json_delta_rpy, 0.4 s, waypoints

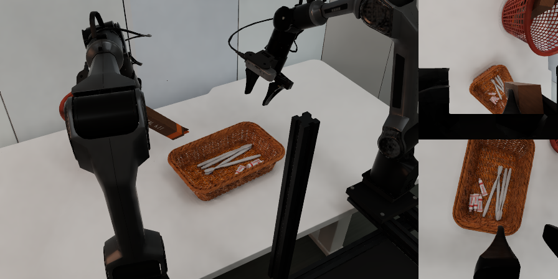R 342 -168 192, 5 37 -93, 95 27 16, 54. L 327 175 279, 31 -26 -91, 85 -34 39, 24. Camera -431 415 829, 67 -38 -63, -49 -87 0

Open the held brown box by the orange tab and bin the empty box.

{"right": {"position": {"x": -0.1, "y": 0.0, "z": 0.1}, "grip": 0.55}, "left": {"position": {"x": 47.5, "y": 26.9, "z": 62.2}, "rotation": {"roll": 13.5, "pitch": -18.5, "yaw": -20.1}, "grip": 0.20}}
